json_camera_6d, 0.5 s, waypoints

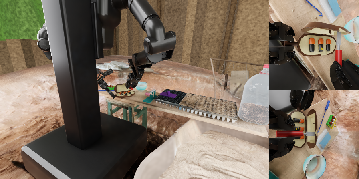R -36 -22 1141, -26 49 83, 92 -15 37, 18. L -175 55 1171, 52 70 49, 41 30 -86, 14. Camera 447, 0 -95 -32
{"right": {"position": [-0.036, -0.022, 1.141], "rotation": [-0.306, -0.861, 0.407, 0.916, -0.149, 0.373], "gripper": 0.018}, "left": {"position": [-0.175, 0.055, 1.171], "rotation": [0.749, -0.649, 0.131, 0.407, 0.295, -0.864], "gripper": 0.014}}

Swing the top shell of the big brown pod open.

{"right": {"position": [-0.041, -0.025, 1.154], "rotation": [-0.307, -0.864, 0.399, 0.915, -0.153, 0.374], "gripper": 0.000}, "left": {"position": [-0.175, 0.054, 1.172], "rotation": [0.751, -0.648, 0.127, 0.405, 0.300, -0.864], "gripper": 0.031}}
